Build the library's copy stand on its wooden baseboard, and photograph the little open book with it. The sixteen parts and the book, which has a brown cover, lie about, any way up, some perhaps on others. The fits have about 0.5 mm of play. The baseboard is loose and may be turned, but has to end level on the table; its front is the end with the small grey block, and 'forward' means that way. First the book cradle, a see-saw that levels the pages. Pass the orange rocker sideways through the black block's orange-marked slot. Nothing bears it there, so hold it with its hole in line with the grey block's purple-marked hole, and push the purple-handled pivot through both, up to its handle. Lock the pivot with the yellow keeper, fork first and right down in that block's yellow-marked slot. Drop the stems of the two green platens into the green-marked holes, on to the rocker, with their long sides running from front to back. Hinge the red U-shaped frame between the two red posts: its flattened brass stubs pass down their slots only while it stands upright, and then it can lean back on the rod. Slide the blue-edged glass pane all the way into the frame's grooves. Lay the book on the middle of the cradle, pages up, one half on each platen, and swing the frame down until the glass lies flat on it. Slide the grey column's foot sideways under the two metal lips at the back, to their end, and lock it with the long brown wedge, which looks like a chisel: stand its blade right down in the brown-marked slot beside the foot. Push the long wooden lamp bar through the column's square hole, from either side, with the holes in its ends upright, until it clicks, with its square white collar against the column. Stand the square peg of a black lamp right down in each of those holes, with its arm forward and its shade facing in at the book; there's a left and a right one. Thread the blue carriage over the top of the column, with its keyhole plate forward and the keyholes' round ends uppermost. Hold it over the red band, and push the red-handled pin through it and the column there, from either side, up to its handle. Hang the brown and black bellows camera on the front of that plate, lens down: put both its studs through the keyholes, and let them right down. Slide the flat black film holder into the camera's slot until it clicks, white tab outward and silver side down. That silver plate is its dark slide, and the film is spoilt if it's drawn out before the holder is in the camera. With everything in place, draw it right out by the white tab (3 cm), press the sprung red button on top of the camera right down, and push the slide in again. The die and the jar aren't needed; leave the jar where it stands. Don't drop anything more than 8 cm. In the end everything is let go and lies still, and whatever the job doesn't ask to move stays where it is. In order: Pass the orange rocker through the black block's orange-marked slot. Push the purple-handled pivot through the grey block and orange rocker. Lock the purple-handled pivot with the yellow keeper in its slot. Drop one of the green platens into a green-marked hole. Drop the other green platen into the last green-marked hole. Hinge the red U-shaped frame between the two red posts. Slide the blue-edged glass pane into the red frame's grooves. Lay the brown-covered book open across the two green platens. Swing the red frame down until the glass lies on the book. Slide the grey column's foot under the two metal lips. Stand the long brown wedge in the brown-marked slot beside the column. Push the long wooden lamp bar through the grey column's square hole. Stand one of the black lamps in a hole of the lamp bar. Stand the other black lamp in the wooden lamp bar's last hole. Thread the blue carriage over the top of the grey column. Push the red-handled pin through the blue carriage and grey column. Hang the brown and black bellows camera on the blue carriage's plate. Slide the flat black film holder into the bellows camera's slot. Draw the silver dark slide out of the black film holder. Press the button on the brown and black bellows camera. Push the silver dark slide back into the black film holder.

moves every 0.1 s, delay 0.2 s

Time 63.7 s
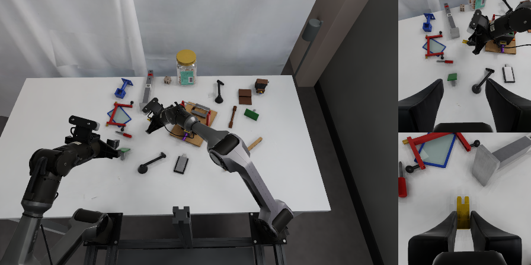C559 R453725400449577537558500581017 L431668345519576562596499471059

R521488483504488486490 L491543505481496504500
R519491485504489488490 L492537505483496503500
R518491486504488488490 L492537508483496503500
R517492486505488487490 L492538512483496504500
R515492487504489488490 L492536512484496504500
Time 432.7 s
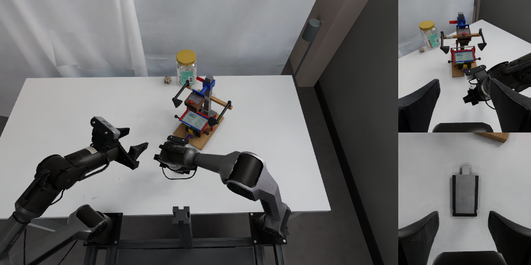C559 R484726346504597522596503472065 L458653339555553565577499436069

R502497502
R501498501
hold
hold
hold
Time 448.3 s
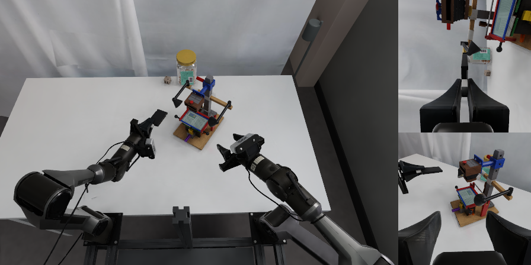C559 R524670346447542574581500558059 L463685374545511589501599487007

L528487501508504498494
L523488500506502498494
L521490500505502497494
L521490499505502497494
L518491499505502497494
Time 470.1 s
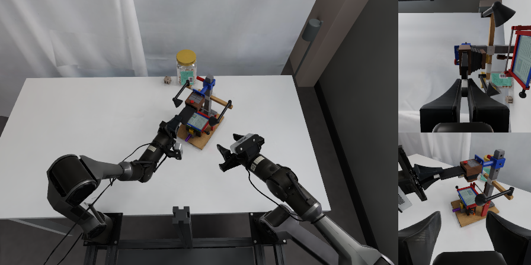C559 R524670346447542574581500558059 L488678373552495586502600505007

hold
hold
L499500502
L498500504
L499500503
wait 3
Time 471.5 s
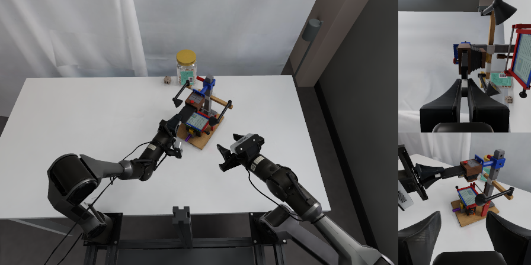C559 R524670346447542574581500558059 L488678374551495586502600504007

L502500503
hold
hold
hold
L502499502
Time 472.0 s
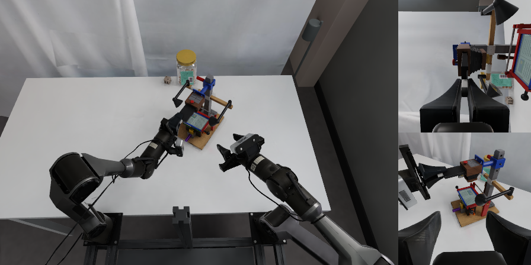C559 R524670346447542574581500558059 L489678376551496586502600504007

L503499505
L503499505
L504500506
L504500506
L504500505
L504500506
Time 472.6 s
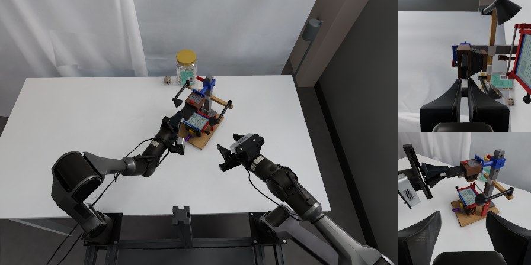C559 R524670346447542574581500558059 L490678378551495586502600504007

L504500506
L503500505
L504500505
L504500506
L504500506
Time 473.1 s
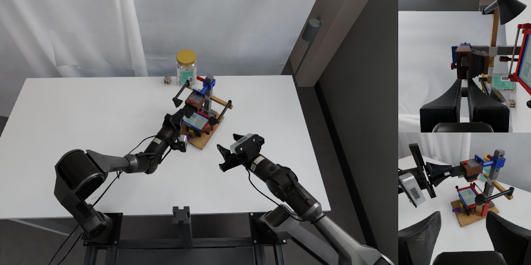C559 R524670346447542574581500558059 L491678380551495586502600504007

L504500506
L504500506
L503500505
L503500506
L504501507
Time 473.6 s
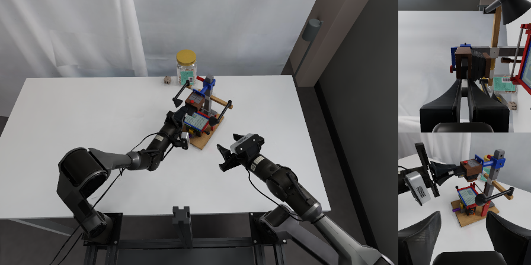C559 R524670346447542574581500558059 L493678383551495586502600504007

L504501506
L500500500500500500494
L500500500
hold
hold
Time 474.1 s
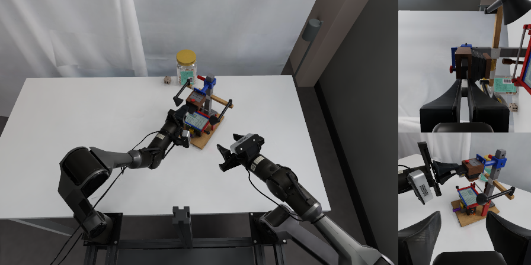C559 R524670346447542574581500558059 L494678384551495586503600504007

R496492508497502502460 L500500500500500500522
R492483517494504503460 L500500500500500500522
R487475525492507506460 L500500500500500500514
R485475531490508506474
R485477532489509506490
R483482534488508505500 L498500495
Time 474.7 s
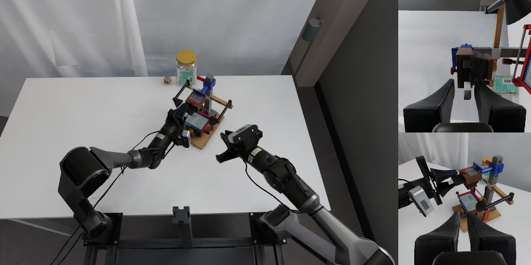C559 R522664351448543574584507554005 L494677384551495586503600504028

R482485536487509505500 L496499490
R482488537487509505500 L494499487
R480494537486508504500 L489499481
R479498537486508503500 L486498477
R478502536486507503500 L484498476
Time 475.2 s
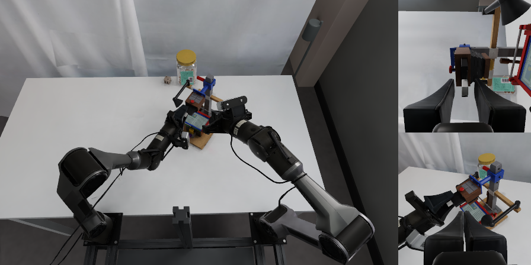C559 R514656366453551572588522542000 L493678382552496585502600503028

R477508535485506503500 L486495480498499494500
R476513534484505503500 L487492484495499490500
R476515532484505502500 L488491487492499487500
R476520530484504502500 L488492488489499485500
R477525529485504502500 L488495488487499484500
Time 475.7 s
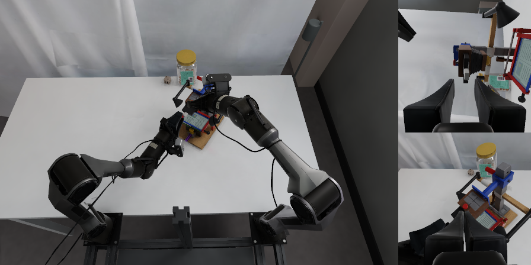C559 R504658381457563565590531530000 L488677375552496586508600500028

R483522521488503502500 L490498491489499487500
R491519511493502502500 L490499490488499486500
R497516504496501501500 L489498489486500484500
R499510502 L489498488483500481500
R499507503 L490499488483500480500
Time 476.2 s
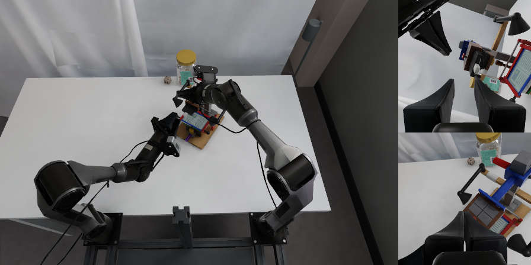C559 R497666389458572556591536522000 L485674372550498587528595486028

R499505503 L492501489482499480500
R499505503 L493502490483499481500
R499504503 L495503492483500481500
R499504503 L497504493483500481500
R500504502 L499504494482500480500
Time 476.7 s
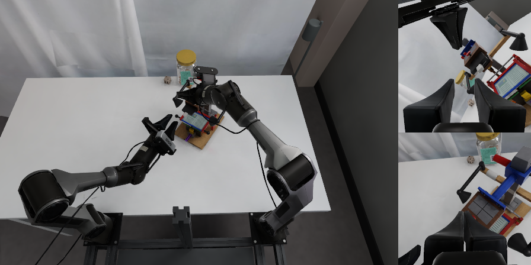C559 R497667389458572556591536521000 L482673369550504587552579467028

R500502502 L501504496482499480500
L503503499482499480500
L505502501483499480500
L507501502483498480500
L507501504483498480500
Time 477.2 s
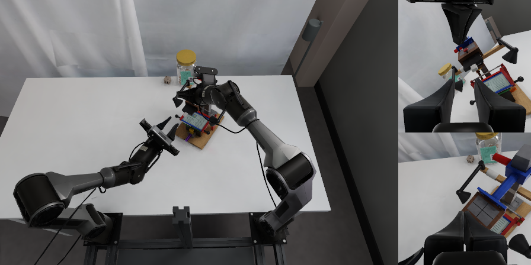C559 R497668390458572555591537520000 L482676368551512585570552451028

L504501503488498486500
L504504503489498488500
L505505503489498488500
L506505503489499489500
L506505503488498488500
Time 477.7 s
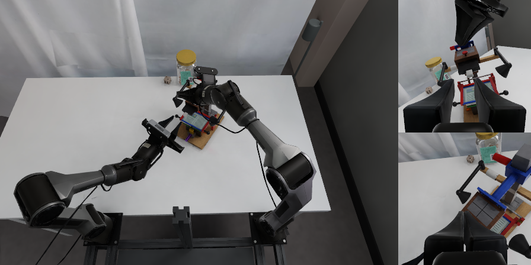C559 R497668390458572555591537520000 L485676369553515584580526445028

L506505504487498487500
L505504503488498488500
L503504502492498492500
L501503501496499497500
L500503501
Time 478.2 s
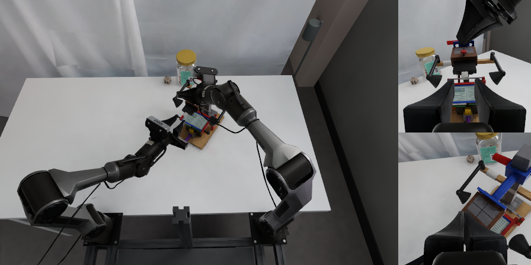C559 R497668390458572555591537521000 L487677371554519582583503445028

L500502500
hold
hold
hold
hold
hold
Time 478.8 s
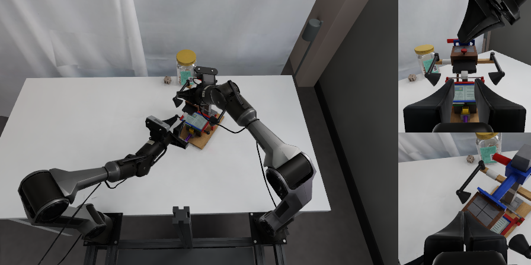C559 R497668390458572555591537521000 L487678371554520582584500445028

hold
hold
L503500504500500500494
L505500507501501500494
L507501509
L507502510
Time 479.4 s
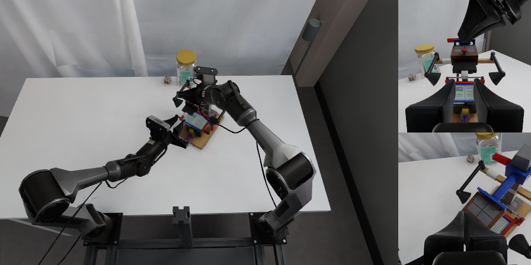C559 R497668390458572555591537521000 L488678372553521582584500446024

L508501510
L508500511
L508500511
L508500510501500499500
L507500509
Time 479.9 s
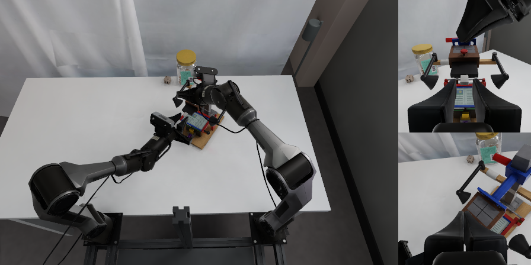C559 R497668390458572555591537521000 L491680376553521582584500445022

L507500509
L506498509
L506497508
L505497506
L503498504
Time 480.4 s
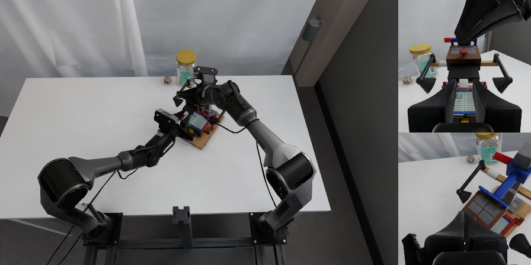C559 R497668390458572555591537521000 L493680380553521582584500446022

L502497502
L501498500
hold
L499498498
L498497495
L497497494501501499500
L497497494
L497497495
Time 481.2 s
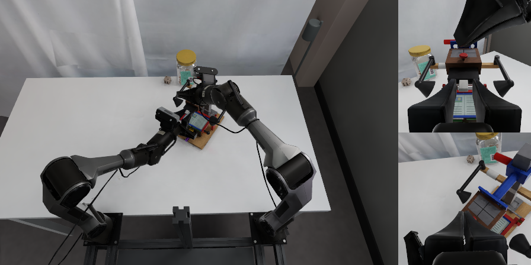C559 R497668390458572555591537521000 L494680381553521582584500446022

L497496496
L497495496
L497495497
L498495497
L498497498
